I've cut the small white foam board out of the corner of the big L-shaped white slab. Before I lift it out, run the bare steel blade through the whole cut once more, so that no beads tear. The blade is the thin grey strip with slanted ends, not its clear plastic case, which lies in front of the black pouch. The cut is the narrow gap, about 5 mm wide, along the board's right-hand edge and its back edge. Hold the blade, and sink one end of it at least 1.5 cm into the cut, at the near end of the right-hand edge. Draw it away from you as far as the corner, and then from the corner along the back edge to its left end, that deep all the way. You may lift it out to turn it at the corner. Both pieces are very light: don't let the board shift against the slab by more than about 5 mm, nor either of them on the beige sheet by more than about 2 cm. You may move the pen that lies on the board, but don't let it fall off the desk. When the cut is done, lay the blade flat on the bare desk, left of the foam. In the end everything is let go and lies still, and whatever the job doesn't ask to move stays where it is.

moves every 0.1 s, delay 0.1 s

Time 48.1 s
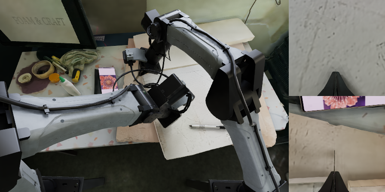C563 R493628339451586488480502598001 L517629298539589525554500416000

R502469496500499516499 L457446489503494494500
R501463497500499517499 L454434496505491490500
R500458498501499518499 L448424508507484487500
R498453499503499520499 L440424517507478487500
R490453492508500520499 L434429522507473488500
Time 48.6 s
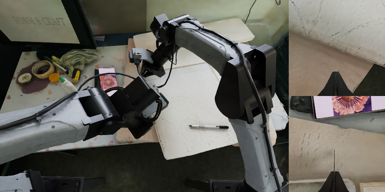C563 R494627336439577482481508598001 L494615291534590526564497423000

R482453485511501519499 L431433523507472489500
R472456472516503517499 L429435523507471489500
R463460463519506515499 L427436523508471490500
R455466452520509512499 L428434522509472490500
R456474451521513509499 L430430523510474490500
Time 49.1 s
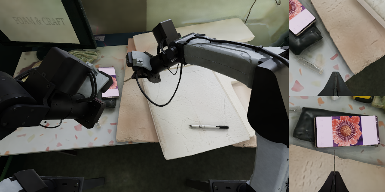C563 R482618327421561501484477596001 L458601294522592533589495456000

R460481458520516507499 L431423525513475490500
R463486464519518506499 L430422523514477491500
R462491473516518504499 L436428520515481494500
R461493478513517504499 L442433519515485496500
R458496484510514503499 L459445517514491498500
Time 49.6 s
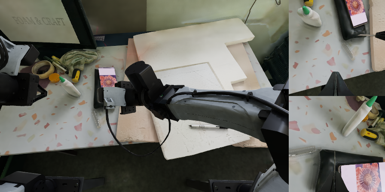C563 R461618305416550522495453588001 L427583298512592538599488496000

R457508485505512501499 L472454515514496499500
R454517487503510500499 L487462512514500500500
R448507488504509503499 L494465510514502501500
R451498492505508505499 L497467509513502501500
R456496495505508506499 L497468509513502502500
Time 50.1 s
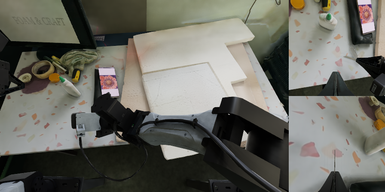C563 R443630292419553526496452588001 L421579300513591539599486501000

R469499502504508506499 L496469510514501502500
R479503507504507505499 L496469509514501502500
R488502510503506504499 L497473507512501502500
R490500510504505505499 L499480504509501501500
R491496509503505504499 L500489502505501501500
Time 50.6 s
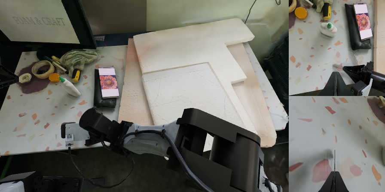C563 R436637291418550529500451587001 L420572302512587548599487498000

R493497508503504503499 L500496501
R495496507502504502499
R496496506502504502499
R496496506502504501499
R496496506502504501499
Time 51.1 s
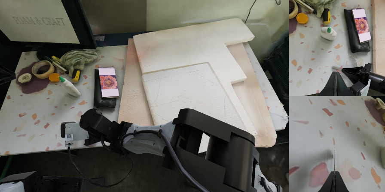C563 R436637291418549529501451587001 L420572302512586549599488498000

R496496506502504501499
R496496506502503501499
R497496505502503501499
R498496504
R498496503
R498496502
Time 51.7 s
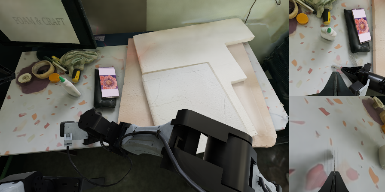C563 R435637292419549533504449586001 L420572302512586549599488498000

R498496501
R499496500
R499497500
R499497500
R499497500
R499497500
R499497500
R499497500
R499497500
R499497500
R499497501500500501538
R499497501500500501538
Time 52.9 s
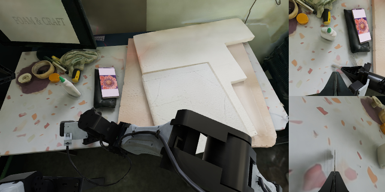C563 R435637292419549533505449586017 L420572302512586549599488498000

R499498500500500501522
R500498500
hold
hold
R502497499
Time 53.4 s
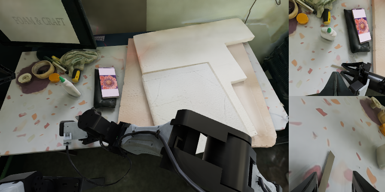C563 R435636293419548533505449586038 L420572302512586549599488498000

R504495498
R510488496
R515481494
R522469491
R523457491
R524448490
R525445490
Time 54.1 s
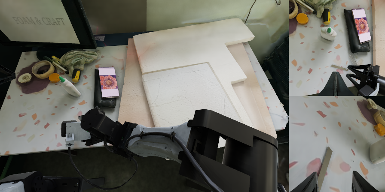C563 R441627290419548533505449586038 L420572302512586549599488498000

R525449490
R523452491
R519466492
R516477494
R512491495
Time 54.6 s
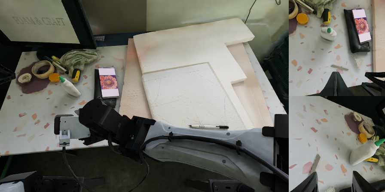C563 R446608288418546534506448585038 L420572302512586549599488498000

R510500496
R509502496
R509501496
R509501496
R509501496
R506499497
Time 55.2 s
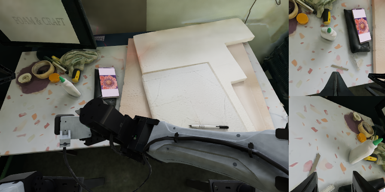C563 R448609287419548533505449586038 L420572302512586549599488498000

R504497499
R502498499
hold
hold
hold
